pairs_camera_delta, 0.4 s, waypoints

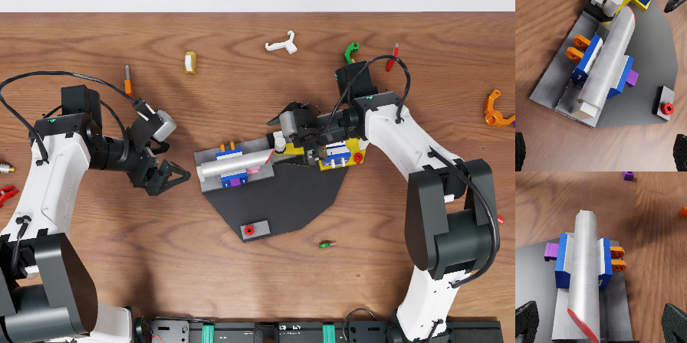R 38 -57 850, -89 21 40, -16 -98 15, 78. L -159 -20 812, 70 8 71, 54 60 -60, 93. Camera 908, 0 -32 -95

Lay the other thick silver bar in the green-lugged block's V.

R: position x=+44 y=-40 z=-36 rotation rx=+4.1 ry=+3.4 rz=+5.4 grip=+16 | L: position x=-65 y=+21 z=-10 rotation rx=-4.7 ry=-11.6 rz=+2.8 grip=+1
